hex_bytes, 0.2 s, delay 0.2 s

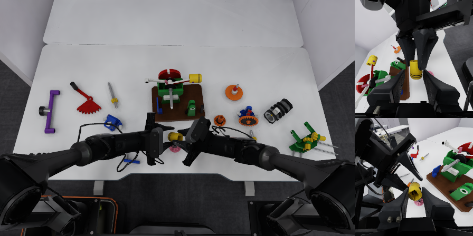R 16 720 232, -78 53 32, 45 13 88, 32. L -14 722 239, 77 55 32, -1 52 -86, 44. Camera 849, 1 92 39, 100 -2 0

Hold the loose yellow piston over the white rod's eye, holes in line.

9258A678C80C8D7956FFF8736596D491F8BB929703
